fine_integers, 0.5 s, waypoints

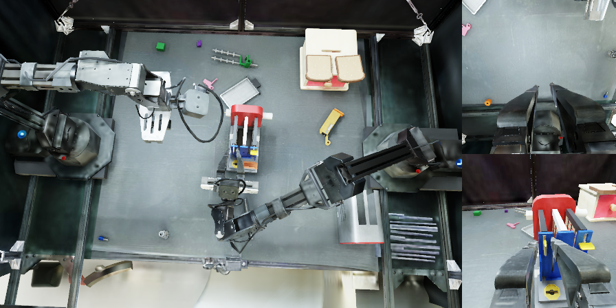R -21 12 107, 100 -6 0, -6 -100 -1, 16. L 3 172 258, 1 -8 -100, -100 0 -1, 13. Camera -277 1 1035, 26 2 -97, 4 -100 -1
-2128,1173,10682,21977,-685,21957,1585,281,17155,25783,21777,-21866,951,1323

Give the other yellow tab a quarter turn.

-2222,1032,10077,21887,-657,21958,1600,317,17203,25815,21825,-21758,994,1357
